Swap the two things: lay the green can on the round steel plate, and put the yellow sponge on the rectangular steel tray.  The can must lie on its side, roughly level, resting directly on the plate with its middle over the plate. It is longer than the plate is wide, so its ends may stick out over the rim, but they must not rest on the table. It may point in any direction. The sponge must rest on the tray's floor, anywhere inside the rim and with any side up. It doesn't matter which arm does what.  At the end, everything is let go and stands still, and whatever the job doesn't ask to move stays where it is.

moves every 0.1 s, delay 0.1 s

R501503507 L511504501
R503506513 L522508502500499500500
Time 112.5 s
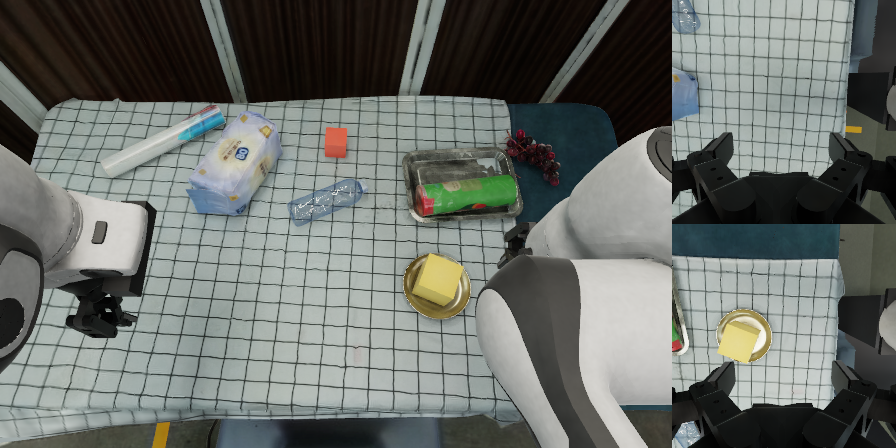C566 R561638283502600497500497400085e560550168 L438632286502600503500503400085e435551166

R504510522 L536513503500495499500
R506513528499499500500 L547518503500492498500
R507516533 L552522502500490497500
R507513527 L539519501500492497500
R509514529497498500500 L538520501500490497500
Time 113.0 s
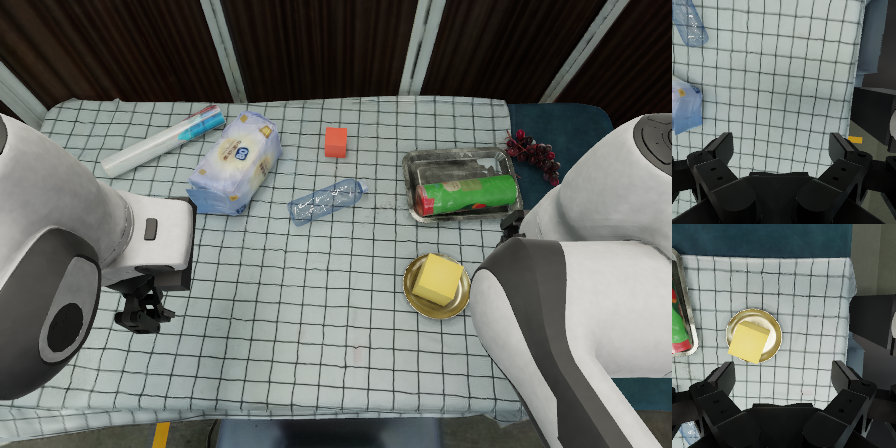C566 R561640290502600499500499400085e560547174 L450635288503600505505505400085e436550167

R510515532497497500500 L540520501501487496500
R512516536497497500500 L546521501501484495500
R511515530497497500500 L538519500500487496500
R511516532496497499500 L539519500500487496500
R511516534497497499500 L541520501501485496500
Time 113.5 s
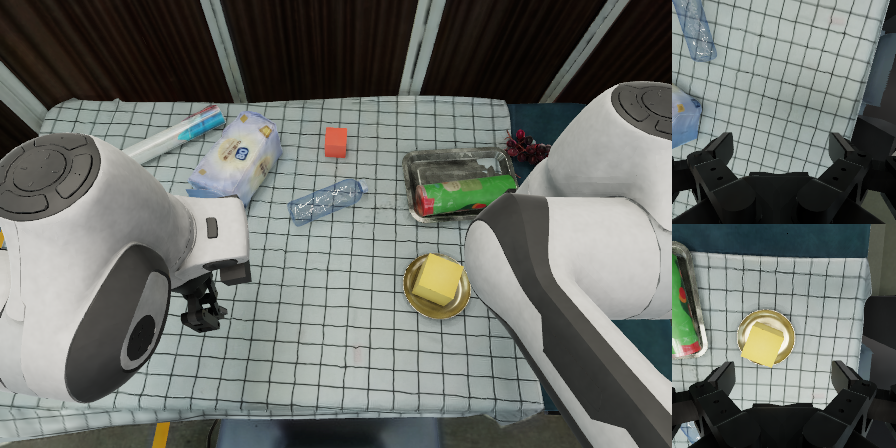C566 R562644299501600496501496400085e561544187 L463640290506600508520506402085e437548171

R512517537497497499500 L547522501501484495500
R511515531497497499500 L538520499500487496500
R512516532497497499500 L539520499500487496500
R512517534497496500500 L541520500500485496500
R513517537498496500500 L546522501500483495500
